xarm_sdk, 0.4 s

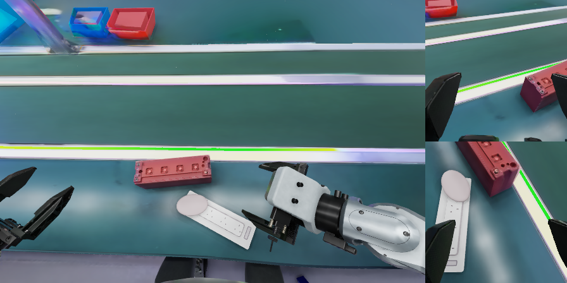R 168 -65 131, 34 69 -64, 92 -37 9, 82. L 150 287 176, 90 -33 -28, -33 -94 3, 82. Camera 109 2 456, 42 5 -91, 7 -100 -3
right.set_servo_cartesian([168.2, -64.9, 130.6, 172.4, -49.6, 73.7])
right.set_gripper_position(850)
left.set_servo_cartesian([150.0, 287.3, 175.5, 174.7, -73.6, -14.4])
left.set_gripper_position(850)

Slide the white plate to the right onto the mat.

right.set_servo_cartesian([137.9, -44.0, 101.4, 180.4, -47.3, 67.5])
